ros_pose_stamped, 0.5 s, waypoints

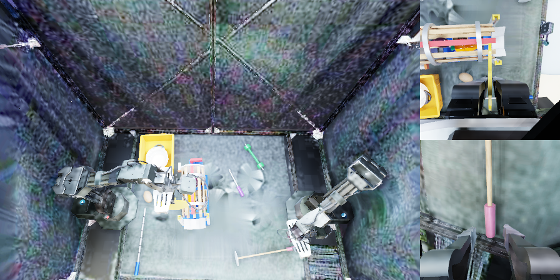R -155 -367 57, -24 -11 -96, 95 18 -26, 32. L -29 142 361, -11 -19 -98, -99 -2 11, 5. Camera -225 -6 1236, 45 2 -89, 2 -100 -1
right_pose: {position: {x: -0.1551, y: -0.3665, z: 0.0571}, orientation: {x: -0.629, y: -0.766, z: 0.122, w: 0.057}}
right_gripper: {position: 0.0324}
left_pose: {position: {x: -0.0285, y: 0.1419, z: 0.3610}, orientation: {x: 0.713, y: -0.693, z: 0.027, w: 0.104}}
left_gripper: {position: 0.0049}

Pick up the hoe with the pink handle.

right_pose: {position: {x: -0.1551, y: -0.3664, z: 0.0571}, orientation: {x: -0.629, y: -0.766, z: 0.122, w: 0.057}}
right_gripper: {position: 0.0320}
left_pose: {position: {x: 0.0948, y: 0.2442, z: 0.2537}, orientation: {x: 0.719, y: -0.683, z: 0.020, w: 0.129}}
left_gripper: {position: 0.0000}
